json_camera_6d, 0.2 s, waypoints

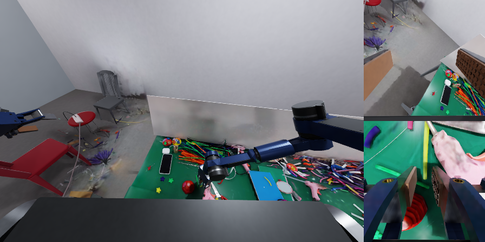R 129 397 731, -1 74 68, 47 60 -65, 20. L -525 6 447, 0 -5 100, 86 -52 -2, 75. Base. Camera 822, 1 -74 -67
{"right": {"position": [0.129, 0.397, 0.731], "rotation": [0.885, -0.309, 0.348, 0.465, 0.601, -0.650], "gripper": 0.020}, "left": {"position": [-0.525, 0.006, 0.447], "rotation": [-0.518, -0.854, -0.047, 0.855, -0.517, -0.024], "gripper": 0.075}, "base": [0.000, 0.000, 0.000]}

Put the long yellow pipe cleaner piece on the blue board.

{"right": {"position": [0.129, 0.398, 0.733], "rotation": [0.885, -0.309, 0.348, 0.466, 0.602, -0.649], "gripper": 0.019}, "left": {"position": [-0.525, 0.006, 0.447], "rotation": [-0.518, -0.854, -0.048, 0.856, -0.517, -0.024], "gripper": 0.075}, "base": [0.000, 0.000, 0.001]}
